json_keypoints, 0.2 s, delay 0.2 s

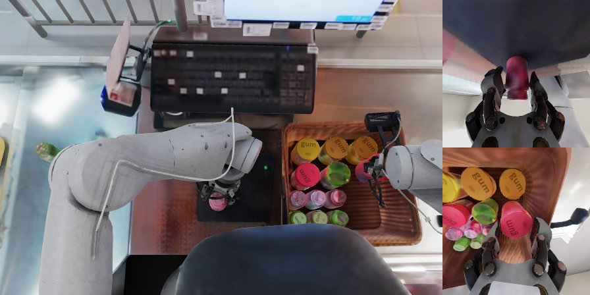R 344 -364 166, 22 -17 -96, -2 -99 17, 64. L 298 35 46, -31 16 -94, -46 -89 0, 51. Camera 184 34 964, 27 -1 -96, -4 -100 0
{"right": {"points": [318.5, -343.3, 281.1, 345.0, -322.2, 158.4, 343.6, -405.4, 172.9]}, "left": {"points": [334.4, 15.7, 158.2, 281.2, 2.9, 45.6, 314.4, 66.2, 45.4]}}

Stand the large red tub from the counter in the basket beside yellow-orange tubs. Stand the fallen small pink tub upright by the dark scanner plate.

{"right": {"points": [317.6, -344.5, 218.8, 342.7, -332.9, 97.5, 341.7, -397.2, 108.8]}, "left": {"points": [334.4, 16.3, 156.2, 286.5, 13.4, 43.4, 309.5, 57.3, 43.4]}}
